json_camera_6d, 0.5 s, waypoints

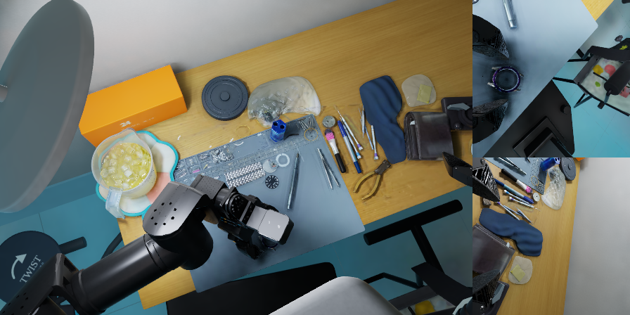R 443 -37 847, -45 -48 76, 83 -53 16, 92. L 71 178 936, 45 45 77, -46 86 -24, 57. Camera 960, 0 -27 -96
{"right": {"position": [0.443, -0.037, 0.847], "rotation": [-0.321, -0.705, -0.633, 0.834, -0.527, 0.164], "gripper": 0.092}, "left": {"position": [0.071, 0.178, 0.936], "rotation": [0.771, 0.247, -0.588, -0.456, 0.858, -0.238], "gripper": 0.057}}

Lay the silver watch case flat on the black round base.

{"right": {"position": [0.443, -0.037, 0.847], "rotation": [-0.321, -0.705, -0.633, 0.834, -0.527, 0.164], "gripper": 0.092}, "left": {"position": [0.073, 0.180, 0.938], "rotation": [0.773, 0.242, -0.587, -0.451, 0.860, -0.239], "gripper": 0.005}}
